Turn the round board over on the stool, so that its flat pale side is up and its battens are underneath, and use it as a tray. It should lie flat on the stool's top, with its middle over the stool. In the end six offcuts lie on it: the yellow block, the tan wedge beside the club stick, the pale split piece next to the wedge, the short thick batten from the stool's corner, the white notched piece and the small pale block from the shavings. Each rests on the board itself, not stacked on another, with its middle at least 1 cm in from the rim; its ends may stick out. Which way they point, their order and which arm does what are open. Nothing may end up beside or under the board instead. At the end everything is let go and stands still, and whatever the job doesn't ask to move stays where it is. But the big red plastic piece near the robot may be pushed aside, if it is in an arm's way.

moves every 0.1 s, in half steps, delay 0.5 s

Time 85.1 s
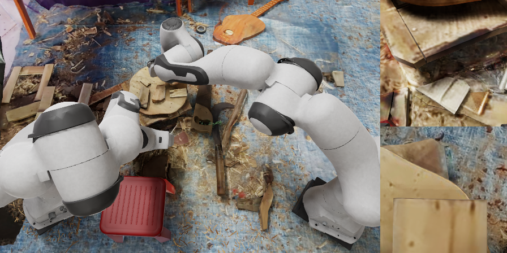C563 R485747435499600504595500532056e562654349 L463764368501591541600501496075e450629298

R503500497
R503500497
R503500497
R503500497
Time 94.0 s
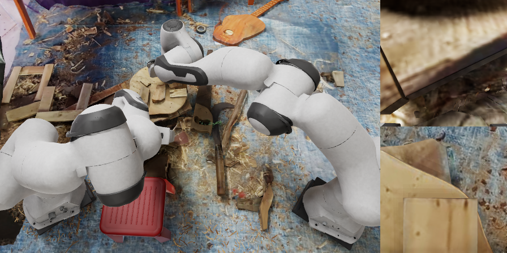C563 R486744435496600502595503531069e564651349 L463771378500591543600504493060e457638304

R572472466508498494500 L499444498491494495500
R573470468509498496500 L504448509494492496500
R580464469509498496500 L510446517496490495500
R567468475509498496500 L513454514496492495500
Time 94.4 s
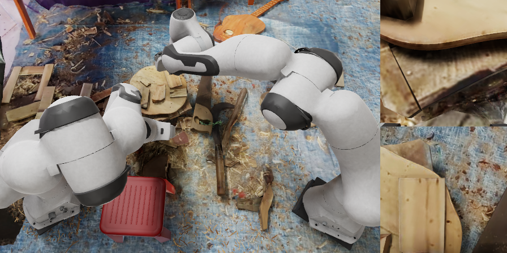C563 R496734430496600499595504531069e569638345 L464760379500590544600503495060e449628304

R569464474509500496500 L520462520496492495500
R573460472510500498500 L525466526498490496500
R578458470510500498500 L529468535498488496500
R566466477508498499500 L524472535498490496500
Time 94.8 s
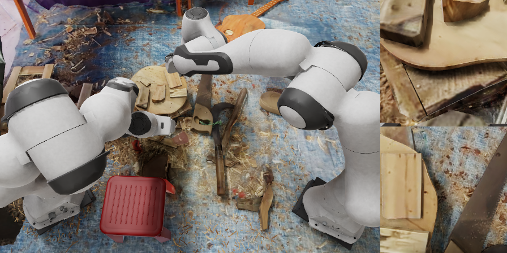C563 R508729424497600499595504531069e577626339 L464752381498590544600503499060e439618307

R567462475508498499500 L524478535498488495500
R570460476508498499500 L522484536498488495500
R577458472510498498500 L525490537498486495500
R563464479510500498500 L523490532498488495500
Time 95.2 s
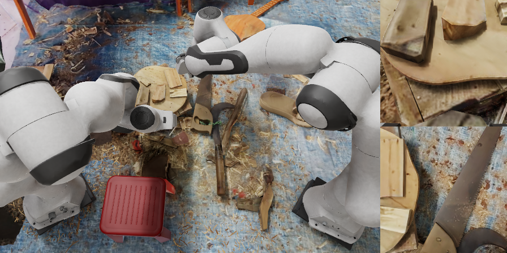C563 R517724420497600499595503531069e583619335 L466749383495590544600504502060e435614309

R566462475508500499500 L524492533498488495500
R567460475508500499500 L524492535498488495500
R576458473508500499500 L526492539498486495500
R561464480508502499500 L522492534498490495500
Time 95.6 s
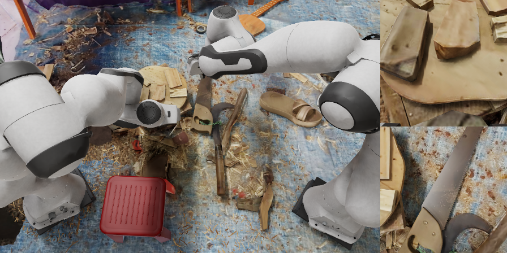C563 R527719415497600499595503531069e591612330 L469747388493589545600505506060e434614312

R564460476508502499500 L521494537498490496500
R567458475508504499500 L520494539498488496500
R572456475508504499500 L522496540499488498500
R563462479506506499500 L521496537501490497500e515510513
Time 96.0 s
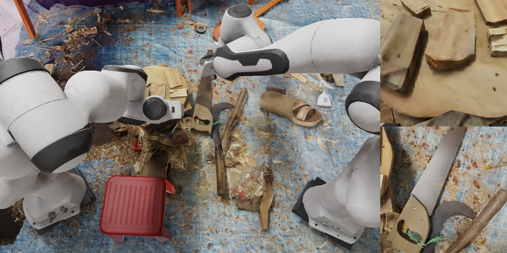C563 R538713410497600499595503533069e602606325 L472747392491589546599504512060e435614315

R559464480506506499500 L518496536501490497500
R552468484505506498500 L515498533501490497500
R547470488505508496500 L513502534501492497500
R541474493505508496500 L512504532502492499500
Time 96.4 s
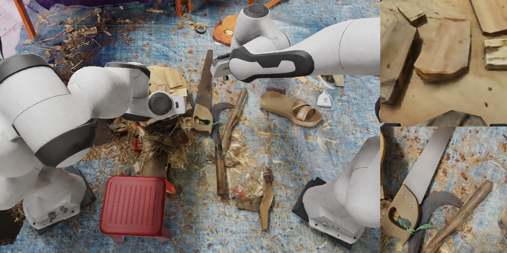C563 R546709406497600500594503534069e611603321 L474746395489589545599504515060e436615317

R536476497505508496500 L509504531502494499500
R531480501505508496500 L508504529502494499500
R524486505505508496500 L510506526
R522486506505508496500 L507506525
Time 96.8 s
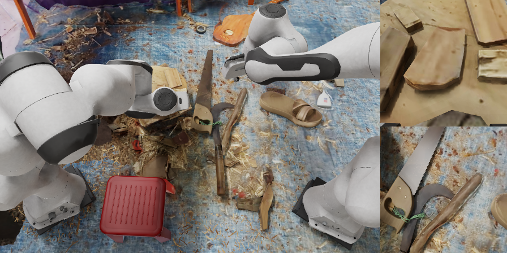C563 R554704401496600500594504534069e621601315 L476745398488589545598503519060e436615318

R522486506505506496500 L507506525
R523486507507506495500 L507506525
R525484507507508495500 L508504527502494499500
R521486508505508496500 L507504525
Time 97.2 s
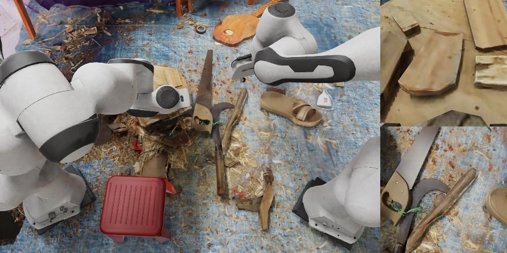C563 R557702399496600500594504534069e626601313 L477745399487588545598503521060e437615319

R517486508505508496500 L506504524
R511488510505508496500 L505506522
R510490513505506496500 L504506520
R508492514507506495500 L504506518
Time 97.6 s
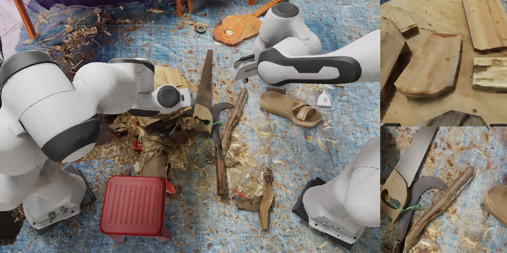C563 R559702398496600500594504535069e628601312 L478745400487588545598503521060e437616319

R508494514507508495500 L503504512
R506494513505506496500 L502502505
R502494510
R501494508
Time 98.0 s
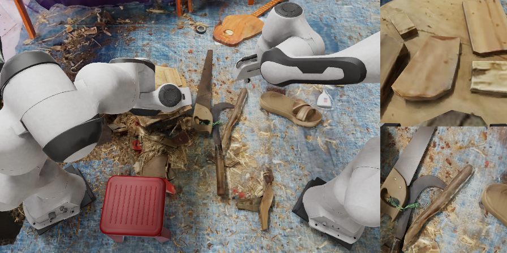C563 R560701398495600500594504534069e629601311 L478745401486588545597503523060e438616320

R499496507
R498496505
R497498503
R496500502
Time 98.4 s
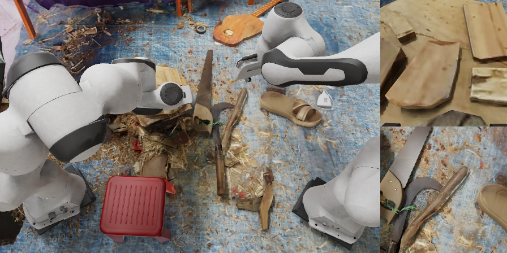C563 R562701399498600502595501532069e630601311 L478746403486588546597504524060e440618320

hold
hold
L497498497
L497498497
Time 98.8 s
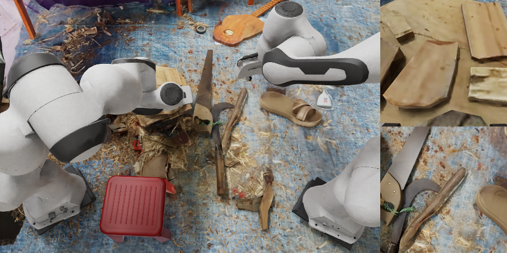C563 R562700399498600503595501532069e630601311 L479746403486588546597503523060e440618320

L497498497
L497498497
L497498497
L497498497
L497498497
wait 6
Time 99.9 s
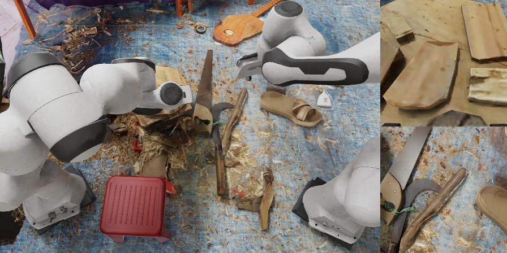C563 R561700399498600503595501532069e630601311 L478746403486588546597503523060e440618320

hold
hold
hold
hold
L500504500
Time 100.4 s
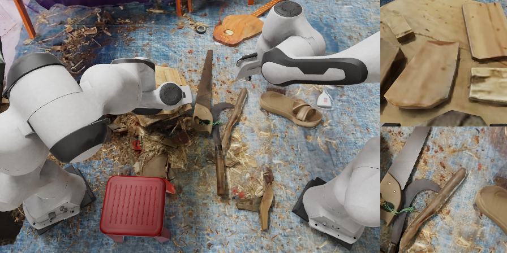C563 R561700399498600503595501532069e629601311 L478746403486588546597503523060e440618320

L500508500
L500518500
L502526499
L503534501
L503540503
L502540510
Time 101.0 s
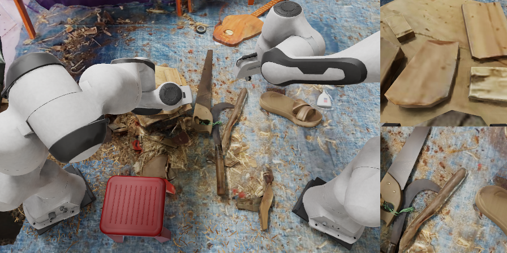C563 R561700400498600503595501532069e629601311 L478746402487588545597503523060e439618320

L501540513
L500538515
L502536514
L504534514
L505530515
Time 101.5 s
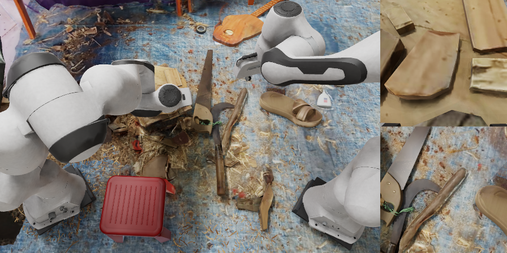C563 R561700400498600503595501532069e629601311 L478748401488589544597502523060e440618320

L505528515
L505526515
L505524515
L505524515
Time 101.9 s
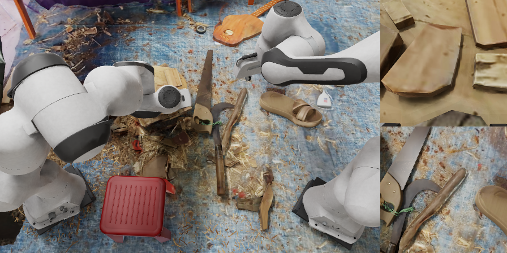C563 R561700400498600503595501532069e629601311 L478750401488589544597502523060e441619320

L505522515503500503514
L506518515503500503514
L507510512503500503511
L505504507
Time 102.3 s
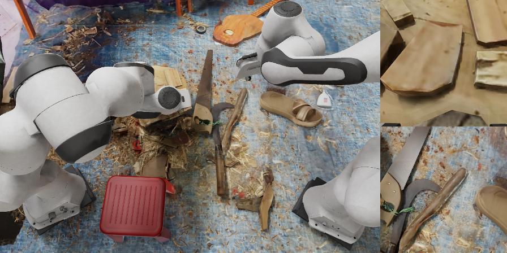C563 R561700400498600503595501532069e629601311 L478751401488589544597502523060e443620321

L503498503
L501496497
L500488496
L498480496
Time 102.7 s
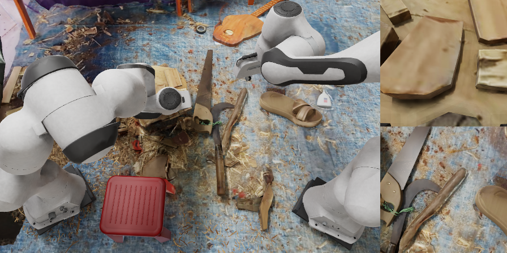C563 R561700400498600503595501532069e629601311 L478754402487588545597503522074e445622321

L497454493
L494430492
L481398478
L467376460
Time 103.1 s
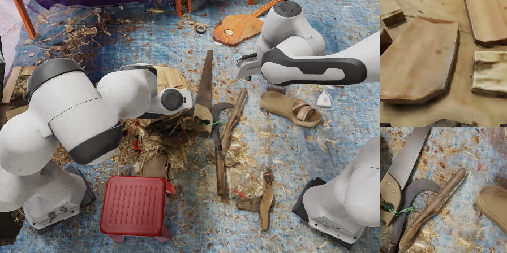C563 R561700400498600503595501532069e629601311 L479754403486588546597503522074e446623321

L444372433493500499500
L437386421489500496500
L430430411483500497500
L441480417478500499500e345438555
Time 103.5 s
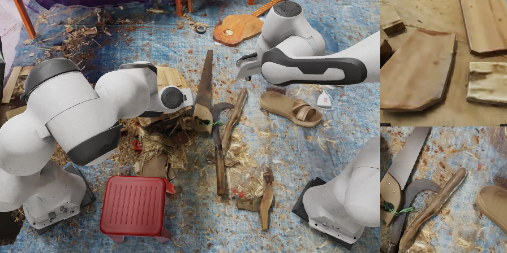C563 R561700400498600503595501532069e629601311 L480748405486586548597502523074e442620319

L443514420475500502500e402466526
L450514430479502503500
L441488432485504506500
L446480438492506508500
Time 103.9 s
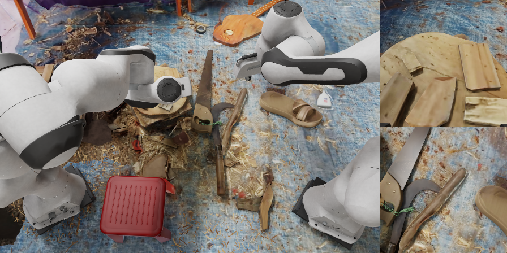C563 R561700400498600503595501532069e629601311 L475725402487583554597500524074e423608315

L449476448500506509500
L453488464504506509500
L457504471500504511500
L458520479496504511500
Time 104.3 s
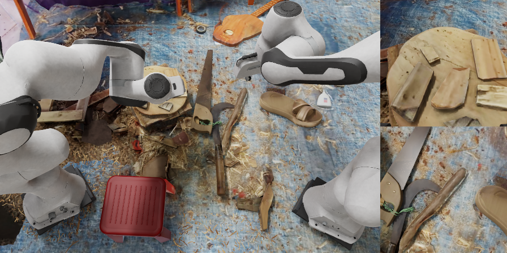C563 R561700400498600503595501532069e629601311 L471723395489589545597499526074e411603312

L461530480493504510500
L463534481491504509500
L465534480491504509500
L470528482492504506500
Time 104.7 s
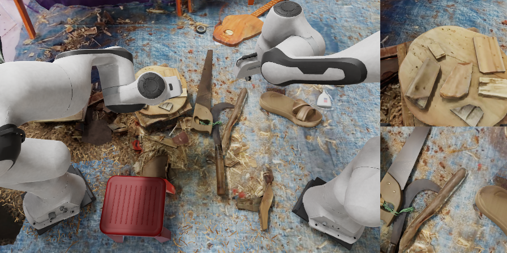C563 R561700400498600503595501532069e629601311 L469717392489587548597498525074e408603303

L485520487493502505500
L496510491
L505504496
L506500499
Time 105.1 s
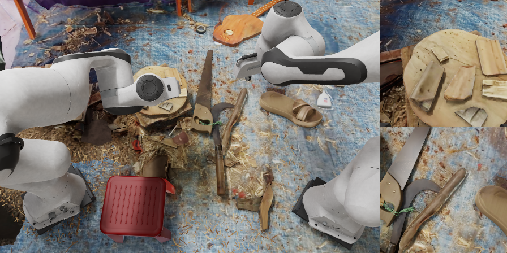C563 R561700400498600503595501532069e629601311 L466719391487587547597501524074e408604301

L504500500
L503500503
L503500503
L503500503
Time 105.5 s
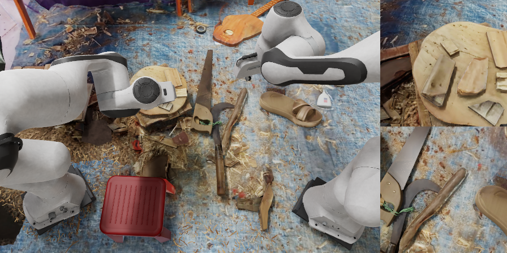C563 R561700400498600503595501532069e629601311 L464721389486588546597503523074e408604301

L503500503
L503500503
L503500503
hold
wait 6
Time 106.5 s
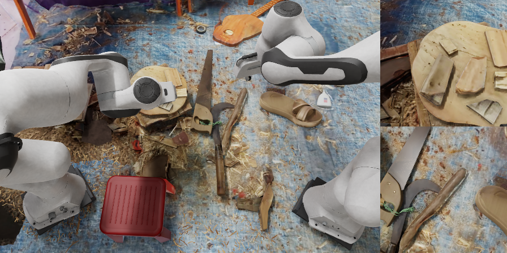C563 R561700400498600503595501532069e629601311 L465720389486588546597503523074e408604302

hold
hold
hold
hold
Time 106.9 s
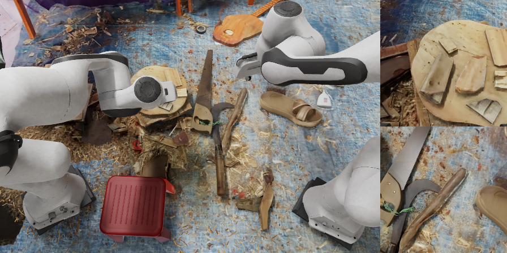C563 R561700400498600503595501532069e629601311 L465721389486588545597503523074e408603302

hold
hold
hold
hold
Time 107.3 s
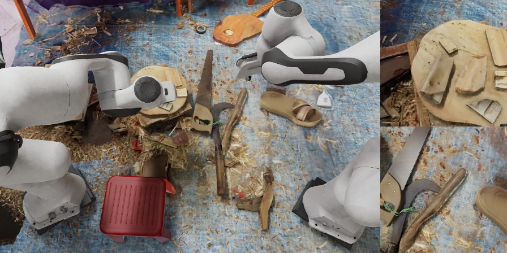C563 R561700400498600503595501532069e629601311 L465721389486588545597503524074e408603302

hold
hold
hold
hold
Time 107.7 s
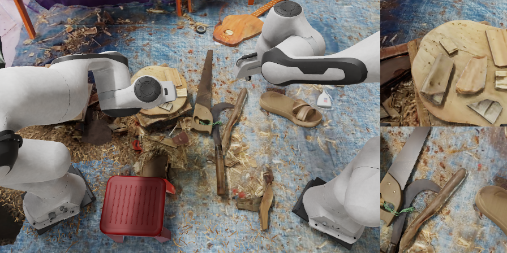C563 R561700400498600503595501532069e629601311 L465721389486588545597503524074e408603302

done
